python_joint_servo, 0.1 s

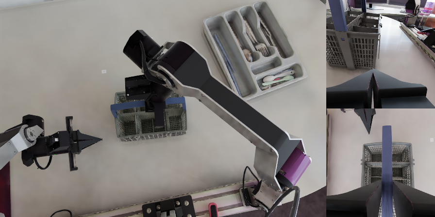R joints 38 115 114 -77 -14 -45, 316 -2 216, 3 29 -96, 100 -9 0, 16. L joints 10 109 51 -52 62 109, 264 179 82, 1 -89 -46, -100 -1 2, 0. Camera 151 -11 761, 25 -5 -97, -19 -98 0
right.servo_j([0.664, 2.005, 1.996, -1.339, -0.243, -0.792])
right.gripper.move(0.016)
left.servo_j([0.183, 1.904, 0.898, -0.903, 1.080, 1.910])
left.gripper.move(0.000)

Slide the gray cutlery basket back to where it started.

right.servo_j([0.668, 2.008, 1.988, -1.322, -0.247, -0.794])
right.gripper.move(0.000)
